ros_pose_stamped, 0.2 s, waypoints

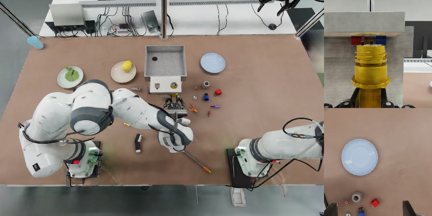R 586 -478 490, 6 2 -100, -25 -97 -4, 84. L 332 -51 153, 100 2 2, 2 -100 0, 26. Camera -54 20 937, 35 1 -94, -1 -100 -1
right_pose: {position: {x: 0.5856, y: -0.4784, z: 0.4897}, orientation: {x: -0.991, y: 0.127, z: -0.026, w: 0.016}}
right_gripper: {position: 0.0842}
left_pose: {position: {x: 0.3319, y: -0.0511, z: 0.1531}, orientation: {x: -0.701, y: -0.008, z: -0.713, w: 0.009}}
left_gripper: {position: 0.0265}

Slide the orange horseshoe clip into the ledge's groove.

left_pose: {position: {x: 0.3333, y: -0.0456, z: 0.1553}, orientation: {x: -0.703, y: -0.004, z: -0.711, w: 0.002}}
left_gripper: {position: 0.0004}
